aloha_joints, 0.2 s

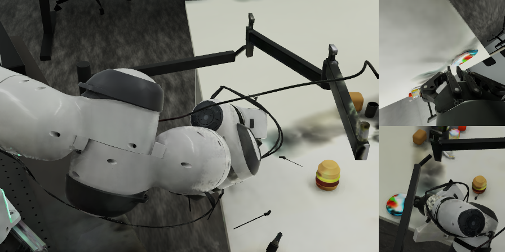R joints 30 89 55 -98 -131 178 69, 685 97 837, 64 50 -58, -29 86 43, 24. Camera 7 -872 1614, 39 74 -55, 88 -47 0
[0.527, 1.547, 0.965, -1.705, -2.278, 3.114, 1.196, 0.27]

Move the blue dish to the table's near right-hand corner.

[0.543, 1.560, 0.963, -1.685, -2.279, 3.112, 1.196, 0.28]
